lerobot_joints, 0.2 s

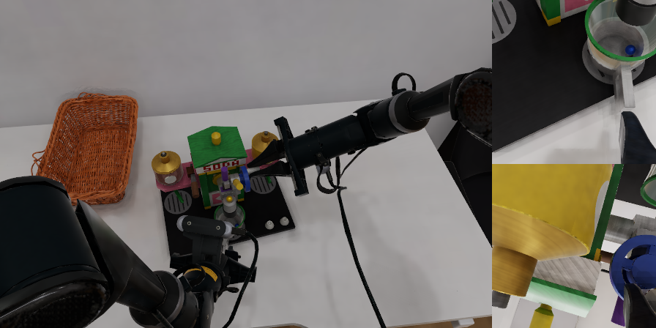R joints 8 129 -71 80 57 16, 389 -67 170, 7 85 -52, -93 -14 -35, 11. L joints -61 131 -46 -53 -42 8, 278 12 71, 67 -20 -71, -28 -96 0, 21. Camera 8 -5 695, 60 -7 -80, -11 -99 0
{"right_j1.pos": 8.1, "right_j2.pos": 128.9, "right_j3.pos": -71.5, "right_j4.pos": 80.5, "right_j5.pos": 57.5, "right_j6.pos": 15.8, "right_grip.pos": 11, "left_j1.pos": -61.5, "left_j2.pos": 131.4, "left_j3.pos": -46.1, "left_j4.pos": -52.5, "left_j5.pos": -41.8, "left_j6.pos": 8.0, "left_grip.pos": 21}

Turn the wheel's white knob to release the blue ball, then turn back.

{"right_j1.pos": 8.1, "right_j2.pos": 128.8, "right_j3.pos": -72.4, "right_j4.pos": 79.4, "right_j5.pos": 58.1, "right_j6.pos": 16.7, "right_grip.pos": 5, "left_j1.pos": -61.5, "left_j2.pos": 131.4, "left_j3.pos": -46.1, "left_j4.pos": -52.5, "left_j5.pos": -41.8, "left_j6.pos": 8.0, "left_grip.pos": 22}
